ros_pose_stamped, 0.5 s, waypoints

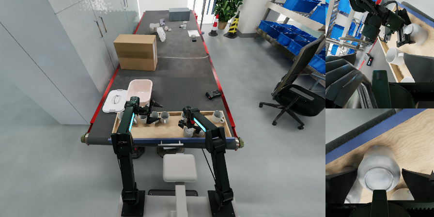R 447 -122 64, 6 -3 -100, 46 89 0, 88. L 467 92 272, 12 -94 -32, -48 23 -85, 85. Camera -66 53 959, 64 3 -77, 1 -100 -3
right_pose: {position: {x: 0.4472, y: -0.1224, z: 0.0642}, orientation: {x: 0.238, y: 0.971, z: -0.007, w: 0.031}}
right_gripper: {position: 0.0880}
left_pose: {position: {x: 0.4668, y: 0.0921, z: 0.2718}, orientation: {x: 0.237, y: -0.777, z: 0.575, w: 0.095}}
left_gripper: {position: 0.0850}

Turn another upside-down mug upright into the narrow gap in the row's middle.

right_pose: {position: {x: 0.4471, y: -0.1230, z: 0.0634}, orientation: {x: 0.239, y: 0.971, z: -0.008, w: 0.032}}
right_gripper: {position: 0.0337}
left_pose: {position: {x: 0.4669, y: 0.0921, z: 0.2716}, orientation: {x: 0.237, y: -0.777, z: 0.575, w: 0.096}}
left_gripper: {position: 0.0860}
